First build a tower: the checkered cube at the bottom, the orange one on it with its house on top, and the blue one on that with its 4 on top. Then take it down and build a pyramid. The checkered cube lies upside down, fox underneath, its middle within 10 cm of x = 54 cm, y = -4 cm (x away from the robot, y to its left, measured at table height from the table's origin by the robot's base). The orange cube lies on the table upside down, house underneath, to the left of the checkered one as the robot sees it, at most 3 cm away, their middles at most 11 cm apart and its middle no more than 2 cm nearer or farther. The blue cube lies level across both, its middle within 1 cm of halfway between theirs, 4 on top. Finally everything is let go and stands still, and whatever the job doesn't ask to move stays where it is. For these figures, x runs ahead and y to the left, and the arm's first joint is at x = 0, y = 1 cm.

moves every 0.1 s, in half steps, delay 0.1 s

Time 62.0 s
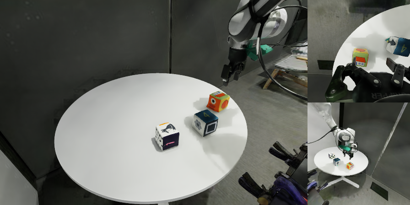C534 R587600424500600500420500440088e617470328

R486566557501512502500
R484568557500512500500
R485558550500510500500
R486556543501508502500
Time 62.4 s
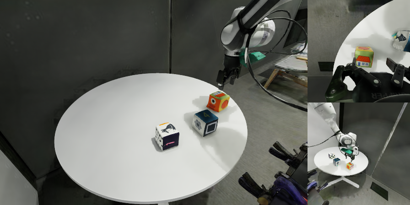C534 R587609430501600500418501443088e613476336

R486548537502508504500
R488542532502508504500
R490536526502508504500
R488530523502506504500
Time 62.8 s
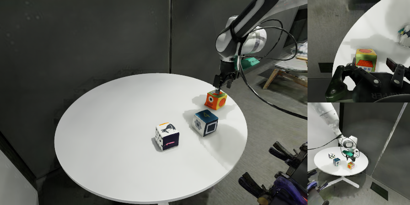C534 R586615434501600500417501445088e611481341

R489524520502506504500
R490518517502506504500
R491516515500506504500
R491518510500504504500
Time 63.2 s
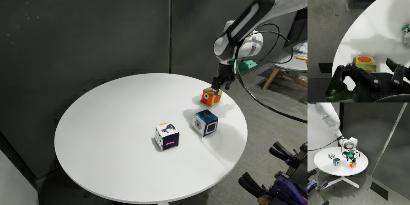C534 R585618436502600500416501445088e609484343

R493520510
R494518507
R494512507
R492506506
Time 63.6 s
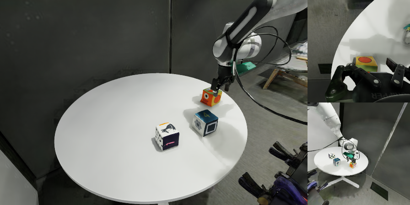C534 R585621436502600499416501446088e609485344

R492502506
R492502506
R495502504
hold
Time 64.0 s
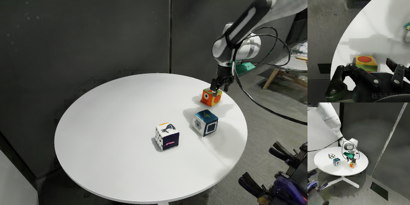C534 R585621437500600499415500447088e609486345

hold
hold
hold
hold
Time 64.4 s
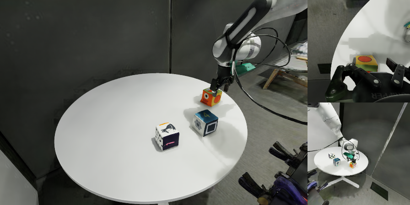C534 R584621437500600500415499447088e610486345

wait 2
R496492511
R492486521
R483482540
R480482548
R480484548
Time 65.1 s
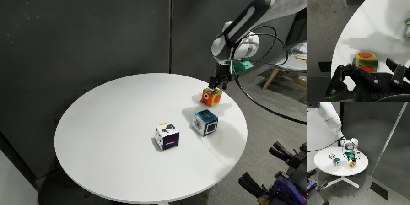C534 R582619442499600502416500447088e609487346

R485490540
R488502532
R492508526496500495500
R492512521496500495500
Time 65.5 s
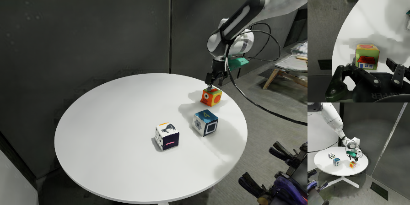C534 R580617448498600502416500446088e608491348

R493512518496500495500
R496510515494500496500
R498506510495502498500
R501508506
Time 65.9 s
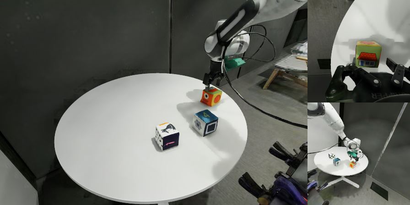C534 R578619451499600502416500445088e607494350

R503512501
R501512497
R500508496
R500504496
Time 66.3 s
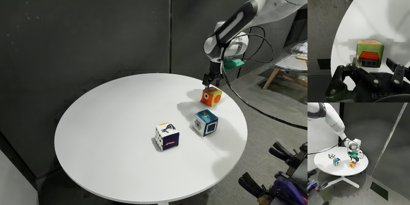C534 R578621452499600502416500445088e607496351

R499500494
R501498493
R501496493
R502498495
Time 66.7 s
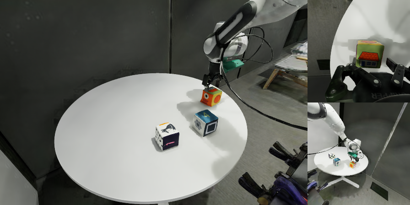C534 R578621451499600500416499446088e607496352

hold
hold
hold
hold
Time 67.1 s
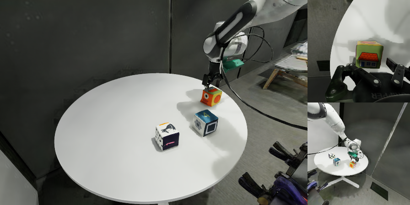C534 R578621451499600499416499446088e607497352

hold
R502504499
R502508499
R503520501
R503532501501502497500
R502540504
R501544508
R499538512
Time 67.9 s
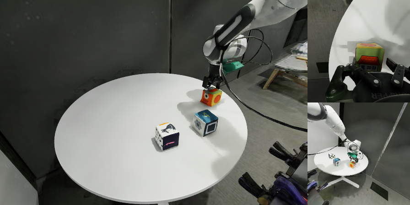C534 R579626449500600498415499447088e607498353

R498530514504502500500
R498520514
R498510514505502502500
R498504514507500501460
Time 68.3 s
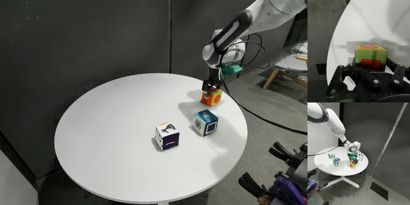C534 R579629449501600497415499448088e606501354

R497502512507500501460
R496494511505500502460
R494488507505500502460
R483470490504502500460
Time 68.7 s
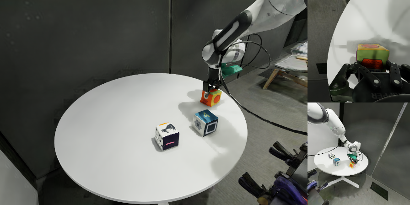C534 R579629450500600498415499448068e606501354

R471454474504502500460
R455444452504504500460
R446438432
R448440422502504499490
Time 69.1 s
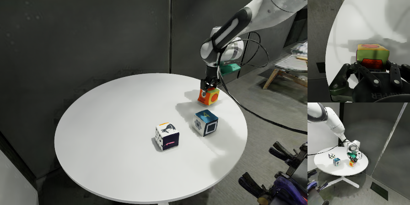C534 R572624448499600499414499449068e605498351

R452442416
R458444416501504497490
R464446418
R464446418503504497490
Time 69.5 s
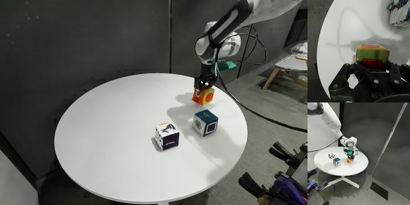C534 R562618438498600498413498451068e602491345

R464446418503504497490
R464446420505504496490
R464446420505504496490
R464446420505506496490
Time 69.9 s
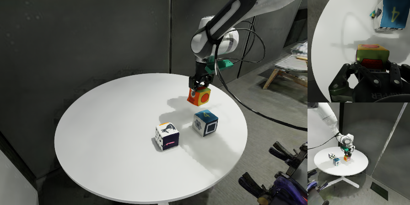C534 R553612428499600498412498453068e601485338

R467446421503506497490
R467450421503506497490
R466454419503504497490
R469460420503504497490
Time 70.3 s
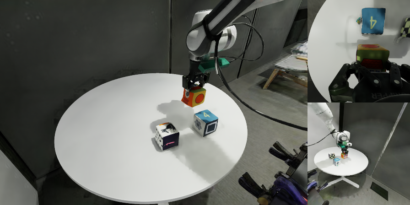C534 R544606418498600499410498456068e600480332

R466468419503504497490
R464476418503504497490
R464482420503504497490
R462486419503504497490
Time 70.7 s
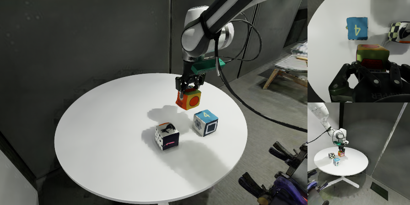C534 R535603407499600499410498457068e598477326

R458488420503506497490
R459488422504506498490
R454488422
R454488420504504498490
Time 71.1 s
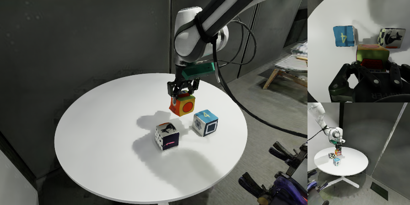C534 R526603396500600498408499460068e596476322

R455488424
R453490424504504500490
R458490429
R465490437504504500490
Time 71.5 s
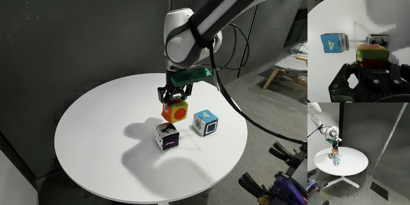C534 R517603385500600498408499462068e593476318

R474490450
R482494460
R486498469504502500490
R491500475
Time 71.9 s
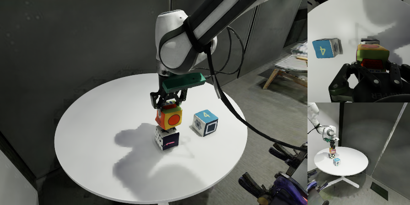C534 R511603378500600498407500463068e592476316

R493502479
R495504483
R495506485504502500490
R497512488
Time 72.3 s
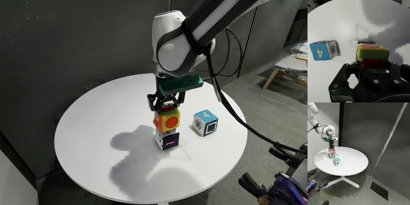C534 R509603375500600498407500464068e591476315

R499518492
R500518496
R503514497
R504510498
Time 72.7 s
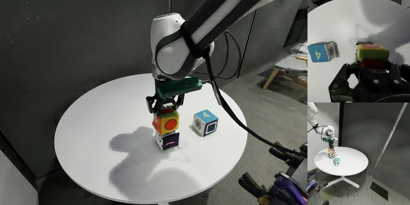C534 R509605374500600498406500465068e590477315

R504504498
R504502498
R504502498
R504502498
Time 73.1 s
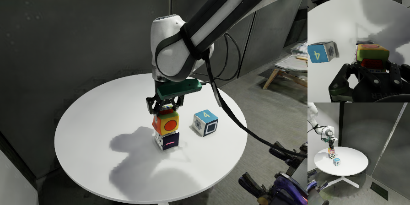C534 R508605374500600499406500465068e590477315

R506500499
R507498501
R506496504
R506494504
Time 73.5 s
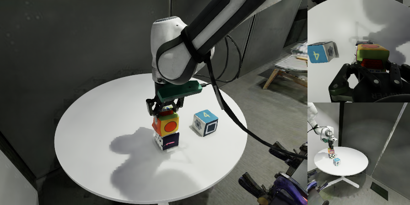C534 R509606374500600500407500464068e590477315

R503494501
R502494499
R501496497
R501498497
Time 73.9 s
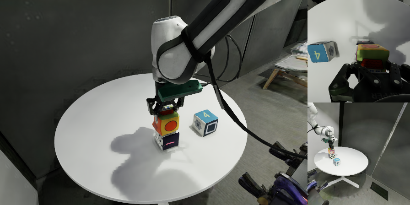C534 R509606374500600500406500465068e590477314

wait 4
R500504500
R500510500
R500520500
R498530501
R495532502
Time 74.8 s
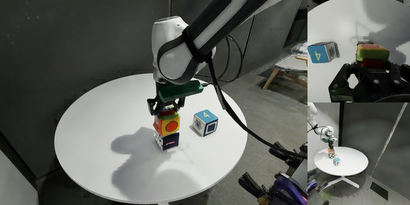C534 R510606373501600500406501465068e590477314

R493532503
R489526505
R489522505
R488516503499498503520
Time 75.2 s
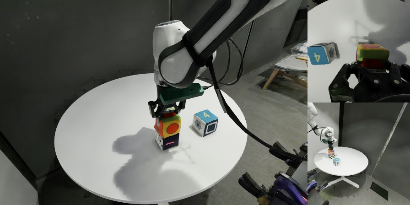C534 R510609373501600500406501465068e589477315

R488514503499498503520
R490504502499498503520
R494498501499498503513
R502476499
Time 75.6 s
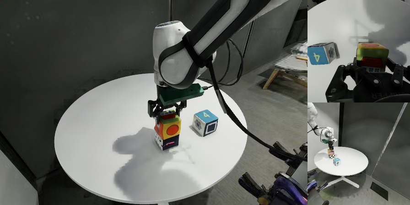C534 R510609373501600500406501465088e590477315

R509454500
R533442511
R561438519
R567450518497496497500
